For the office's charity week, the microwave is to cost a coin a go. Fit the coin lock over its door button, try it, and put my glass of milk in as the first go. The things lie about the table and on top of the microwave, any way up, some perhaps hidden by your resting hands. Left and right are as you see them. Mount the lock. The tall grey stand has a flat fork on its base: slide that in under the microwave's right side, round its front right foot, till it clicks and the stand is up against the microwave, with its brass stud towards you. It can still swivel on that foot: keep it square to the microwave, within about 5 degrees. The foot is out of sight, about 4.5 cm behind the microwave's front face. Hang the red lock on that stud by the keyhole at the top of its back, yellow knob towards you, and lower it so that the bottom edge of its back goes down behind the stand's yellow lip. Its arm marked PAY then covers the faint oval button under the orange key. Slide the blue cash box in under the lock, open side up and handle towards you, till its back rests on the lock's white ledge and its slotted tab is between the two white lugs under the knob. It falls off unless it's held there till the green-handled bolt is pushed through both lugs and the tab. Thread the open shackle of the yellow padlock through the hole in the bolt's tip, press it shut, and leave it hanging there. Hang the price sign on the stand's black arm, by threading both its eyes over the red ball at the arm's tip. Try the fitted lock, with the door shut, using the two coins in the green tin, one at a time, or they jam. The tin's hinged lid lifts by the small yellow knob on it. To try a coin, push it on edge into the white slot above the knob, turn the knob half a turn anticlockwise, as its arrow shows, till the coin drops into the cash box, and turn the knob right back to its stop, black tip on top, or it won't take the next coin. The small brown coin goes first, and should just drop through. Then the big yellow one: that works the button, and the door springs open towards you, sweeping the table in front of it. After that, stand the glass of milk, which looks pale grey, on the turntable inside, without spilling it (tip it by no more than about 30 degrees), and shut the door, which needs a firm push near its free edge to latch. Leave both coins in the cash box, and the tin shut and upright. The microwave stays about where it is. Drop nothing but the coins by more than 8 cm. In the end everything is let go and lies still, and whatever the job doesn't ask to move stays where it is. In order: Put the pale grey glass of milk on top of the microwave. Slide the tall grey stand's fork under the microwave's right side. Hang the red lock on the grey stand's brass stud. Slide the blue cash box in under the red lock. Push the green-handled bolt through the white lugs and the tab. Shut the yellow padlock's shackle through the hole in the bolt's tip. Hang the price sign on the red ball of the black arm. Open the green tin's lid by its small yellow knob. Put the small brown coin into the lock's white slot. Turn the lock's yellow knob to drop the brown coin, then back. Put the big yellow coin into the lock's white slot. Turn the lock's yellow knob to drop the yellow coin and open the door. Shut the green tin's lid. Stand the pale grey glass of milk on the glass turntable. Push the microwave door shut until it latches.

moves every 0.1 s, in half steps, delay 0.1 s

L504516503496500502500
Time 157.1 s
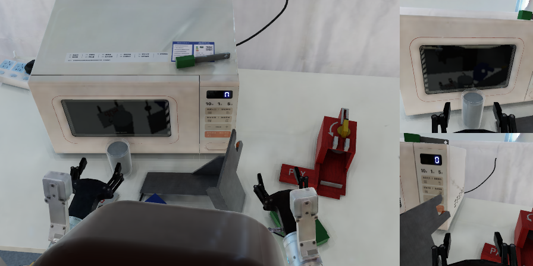C551 R541708387485502599599492515071e565697237 L447706393519505598598497481070e418696243

L507530509494498503500
L511540511492498503500
L513538510492498503500
L509532509493498505500
L509524509494498503500
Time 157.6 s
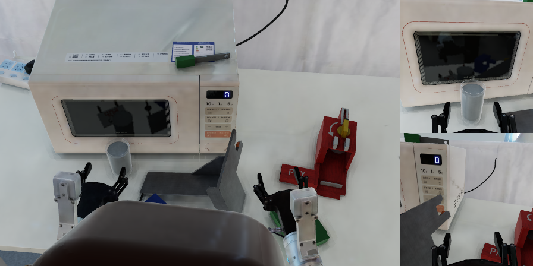C551 R541708387485502599599492515071e565697237 L449714394517511598598498483070e419697246

L507514505
L506512503498500502500
L504514503496500502500
L505516505
L505514505496498502500
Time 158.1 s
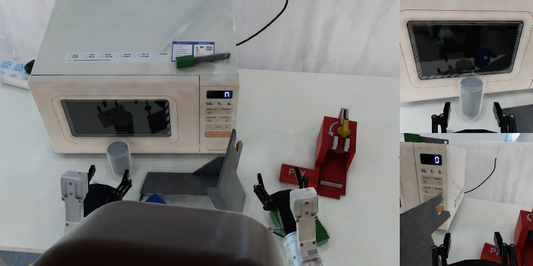C551 R541708387485502599599492515071e565697237 L450718396517514598599499484070e421698247

L507514505
L506510503
L502506502
hold
hold
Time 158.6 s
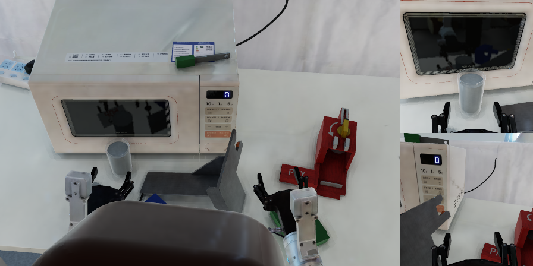C551 R541708387485502599599492515071e565697237 L450720396516516598599499484070e421699249

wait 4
L505504524
L507506541
L506502533
L506504528
L506508528
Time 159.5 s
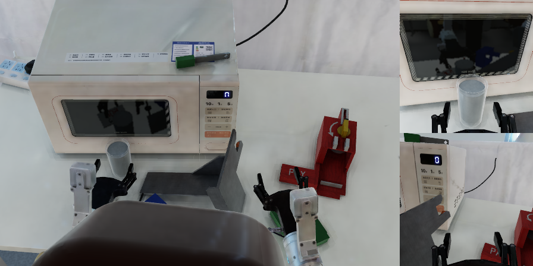C551 R541708387485502599599492515071e565697237 L451721402515515598599499485070e423700254

L506506528
L505506522
L506504515
L506502513e490500515
L504502514e490498515
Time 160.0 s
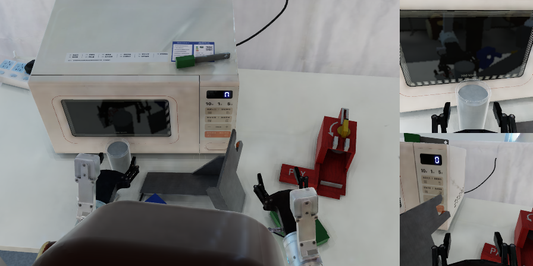C551 R541708387485502599599492515071e565697237 L452722408515515598599500485070e424700260

L502502514
L502502514
L503502510
L503502506500500498460
L502502502498500498460
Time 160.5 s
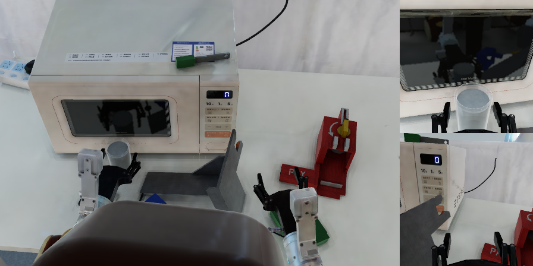C551 R541708387485502599599492515071e565697237 L453722411515515598599500485065e423700263

L500500500498500498460
L500500500500500498460
L500500498500500498460
L500500498500500498460
hold
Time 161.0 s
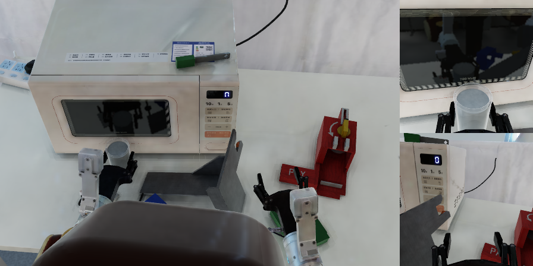C551 R541708387485502599599492515071e565697237 L453723411515516598599500485053e423700263

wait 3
R525494503492502503492 L499472494
R549490504484506504492 L499446490
R567480506482508502494 L497420490
R567480506480508505500 L495414491
R567476508480510505500 L495416489
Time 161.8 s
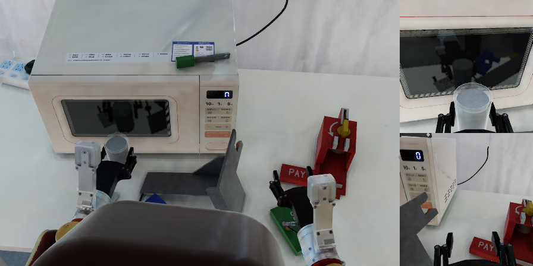C551 R550707388489515598599497512064e567697237 L453714409516517597599499484053e422700261

R558476511482510502500 L495416489
R552478514484510502500 L495414489
R550480514482510502500 L495414489
R532482510490508501500 L495440493
R526480513492508499500 L495442493
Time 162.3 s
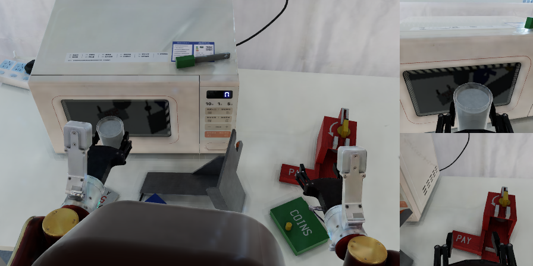C551 R563705390496532595600501504064e568698243 L453696405516517597599499484053e421700259

R528494513484510500500 L495434489
R535484520484512500500 L494412487
R522484515492508501500 L495436495
R518486518492508501500 L495436495
R522496517484512502500 L495430491
